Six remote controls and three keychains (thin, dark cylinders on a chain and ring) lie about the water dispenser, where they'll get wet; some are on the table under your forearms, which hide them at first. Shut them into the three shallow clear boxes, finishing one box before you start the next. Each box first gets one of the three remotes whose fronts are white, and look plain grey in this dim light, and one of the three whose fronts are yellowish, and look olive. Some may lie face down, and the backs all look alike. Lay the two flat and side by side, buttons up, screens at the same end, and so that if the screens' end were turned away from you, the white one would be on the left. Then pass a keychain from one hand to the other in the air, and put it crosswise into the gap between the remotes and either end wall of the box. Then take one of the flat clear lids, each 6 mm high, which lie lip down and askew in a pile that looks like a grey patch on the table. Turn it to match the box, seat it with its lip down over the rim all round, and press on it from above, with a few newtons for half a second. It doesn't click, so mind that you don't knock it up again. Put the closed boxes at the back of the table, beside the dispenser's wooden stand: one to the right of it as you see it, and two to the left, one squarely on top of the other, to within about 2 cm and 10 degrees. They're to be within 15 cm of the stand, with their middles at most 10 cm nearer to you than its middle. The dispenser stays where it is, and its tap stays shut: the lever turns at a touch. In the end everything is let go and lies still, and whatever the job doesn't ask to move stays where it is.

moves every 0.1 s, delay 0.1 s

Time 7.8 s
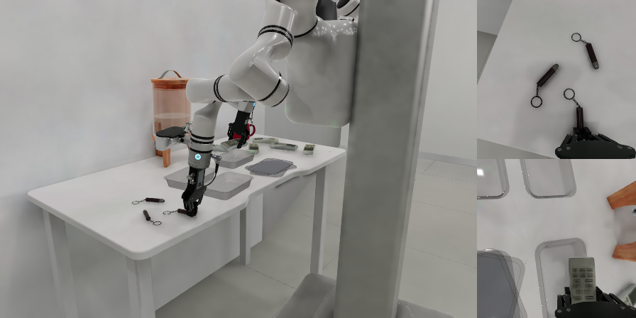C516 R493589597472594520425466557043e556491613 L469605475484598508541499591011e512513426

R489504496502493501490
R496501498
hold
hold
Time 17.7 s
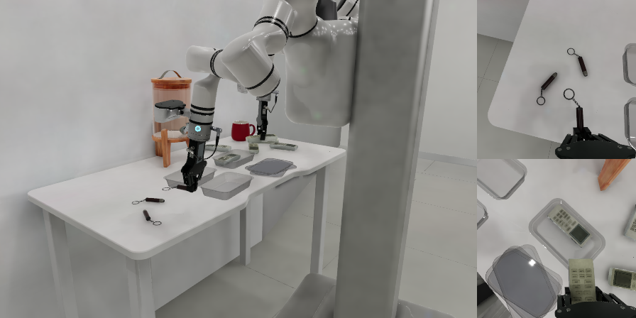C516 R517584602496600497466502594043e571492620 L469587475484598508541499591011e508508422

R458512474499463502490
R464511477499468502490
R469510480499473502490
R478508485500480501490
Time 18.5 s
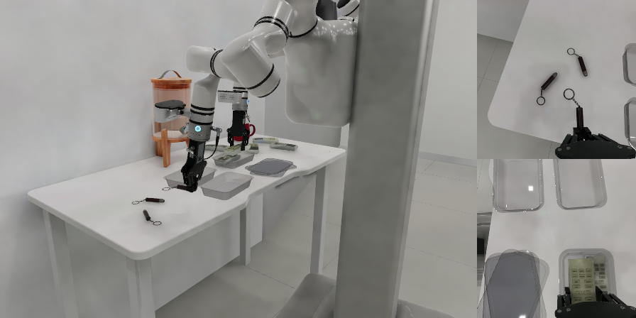C516 R498590590495600492417500555043e553494608 L469587475484598508541499591011e508508422

hold
hold
R500508501
R499517500
R501518499
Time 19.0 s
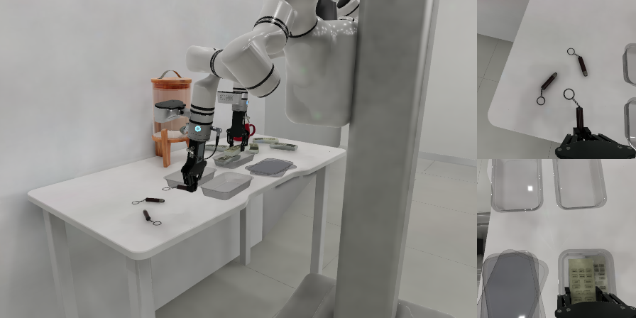C516 R498593591495600493417500555043e552495608 L469587475484598508541499591011e508508422

R501514498
R501511500
R501510500
R501506500500501499514
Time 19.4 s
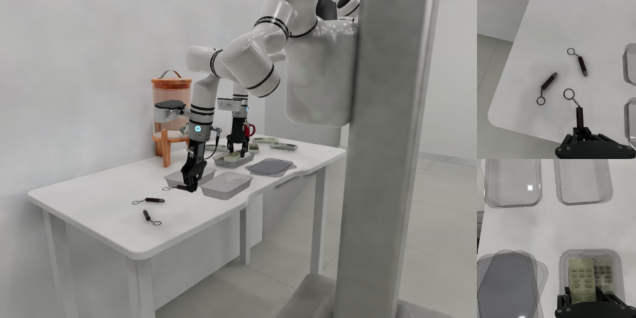C516 R498598590495600493417500556044e552497605 L469587475484598508541499591011e508508422

R500503500500501499505
hold
hold
hold
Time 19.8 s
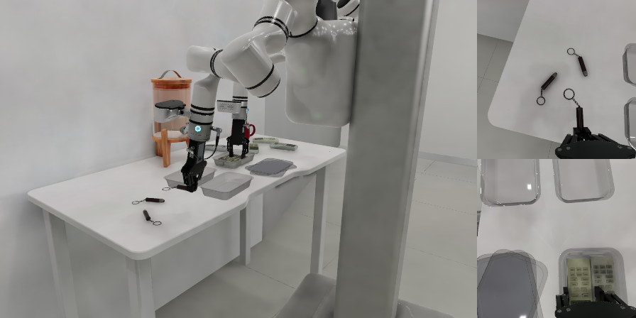C516 R498599590496600493417500556048e551497605 L469587475484598508541499591011e508508423

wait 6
R500489500 L504499510503501498490
R500478500 L508497520506503496490
R499469497498508502482 L511495536510505494490
R499465494495517503482 L515494546512505491490
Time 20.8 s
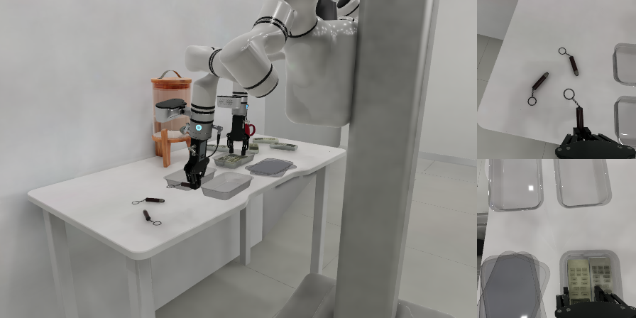C516 R498591588495599491420501561042e553496608 L472586483490598516545490589011e506509424

R500474489492525503489 L518493555515506489490
R500484487491531502500 L519493559517508489490
R501488483489533502500 L520492561517507488490
R499487482488535503500 L521492561516507488490
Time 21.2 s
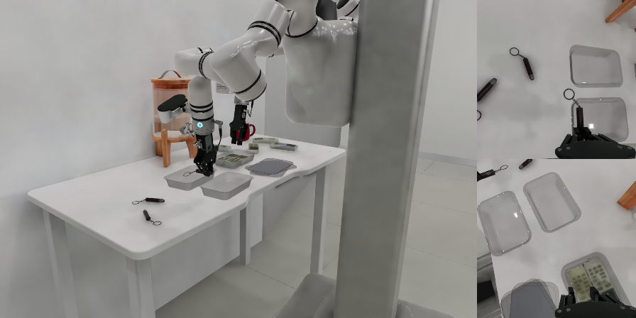C516 R497582581485597481454510588031e560495613 L481584506509592537550463579011e501512430

R500487482487536502500 L521491561517507488490
R500487482486535501500 L521491561517507488490e486509525
R500488481485534501500 L521491561516507488490e486509529
R500488481484534501500 L521491561516507488490
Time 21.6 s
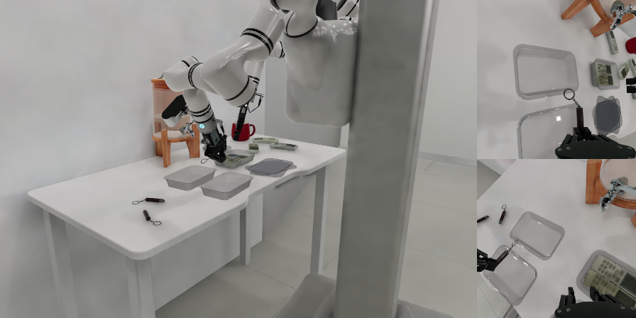C516 R496576573471592473506530595031e570501614 L489580530529578555550438561011e496516441

R501488480483533500500 L521491557516507488490
R500488479482532499500 L520491553515506489490
R500490481484527500500 L515493542511504491490
R500491483487523500500 L513494532508503493490
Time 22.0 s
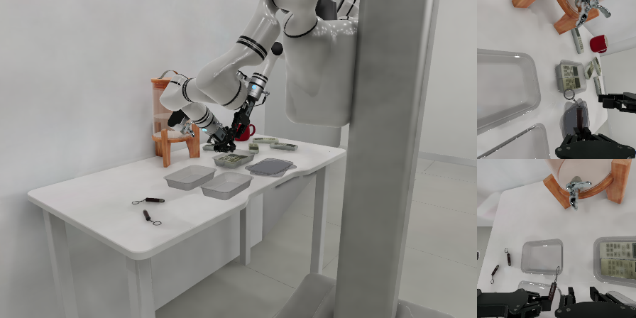C516 R496571565458585468548551572031e579508612 L496578550544560566544421542011e493520454

R500493488490517500500 L507496517504502496490
R500495490493511500500 L503498506
R501498496496506500500
R501499498
